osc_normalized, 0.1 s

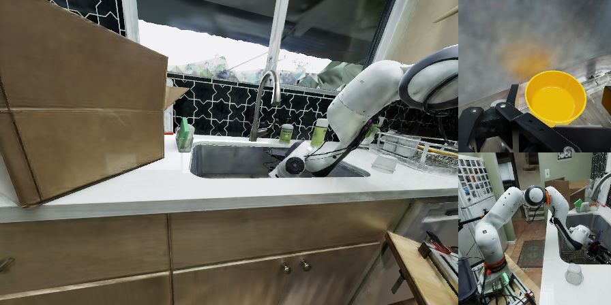R 431 611 86, 83 27 -49, 31 -95 0, 88. Camera -426 471 460, 81 49 -33, 54 -83 10

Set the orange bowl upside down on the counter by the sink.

[0.019, 0.005, -0.037, 0.005, -0.012, -0.001, -0.99]
